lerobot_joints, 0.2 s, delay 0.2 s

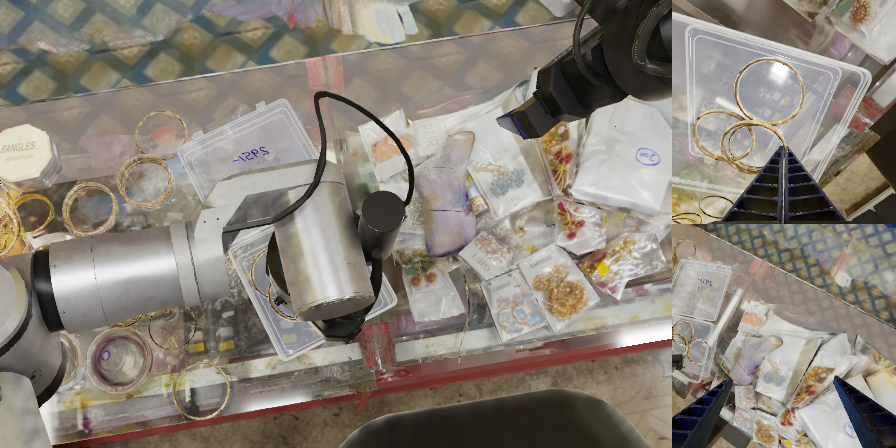R joints -70 -75 42 -98 -94 79 -79, 455 -219 201, 30 32 -90, 51 -85 -13, 103. L joints -81 36 -74 -103 77 86 60, 303 37 31, -1 0 -100, -83 -56 1, 4. Camera 134 40 966, 27 -5 -96, -16 -99 0
{"right_j1.pos": -69.7, "right_j2.pos": -75.0, "right_j3.pos": 41.9, "right_j4.pos": -98.4, "right_j5.pos": -94.5, "right_j6.pos": 78.6, "right_j7.pos": -78.6, "right_grip.pos": 100, "left_j1.pos": -80.8, "left_j2.pos": 36.4, "left_j3.pos": -73.7, "left_j4.pos": -103.0, "left_j5.pos": 77.1, "left_j6.pos": 86.5, "left_j7.pos": 59.9, "left_grip.pos": 4}

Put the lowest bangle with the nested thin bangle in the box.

{"right_j1.pos": -69.7, "right_j2.pos": -75.0, "right_j3.pos": 41.9, "right_j4.pos": -98.4, "right_j5.pos": -94.5, "right_j6.pos": 78.6, "right_j7.pos": -78.6, "right_grip.pos": 100, "left_j1.pos": -80.2, "left_j2.pos": 35.8, "left_j3.pos": -74.5, "left_j4.pos": -102.3, "left_j5.pos": 76.0, "left_j6.pos": 85.7, "left_j7.pos": 60.1, "left_grip.pos": 0}
